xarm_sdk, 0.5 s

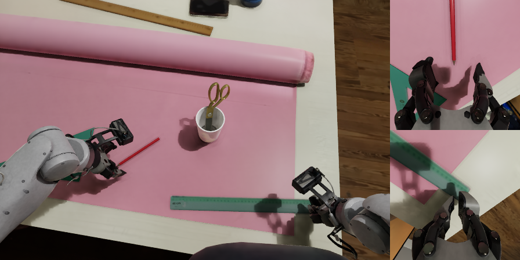R 328 -259 42, 24 20 -95, 65 -76 0, 7. L 403 307 42, 23 -26 -94, -76 -65 0, 70. Camera 181 52 855, 39 4 -92, 9 -100 0
right.set_servo_cartesian([328.0, -259.2, 42.4, 179.7, -18.3, 40.3])
right.set_gripper_position(49)
left.set_servo_cartesian([402.8, 306.9, 42.1, 179.9, -20.3, -49.3])
left.set_gripper_position(496)

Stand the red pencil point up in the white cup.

right.set_servo_cartesian([328.0, -259.3, 42.4, 179.7, -18.3, 40.3])
right.set_gripper_position(43)
left.set_servo_cartesian([408.0, 306.8, 30.6, 180.3, -20.0, -48.4])
left.set_gripper_position(223)
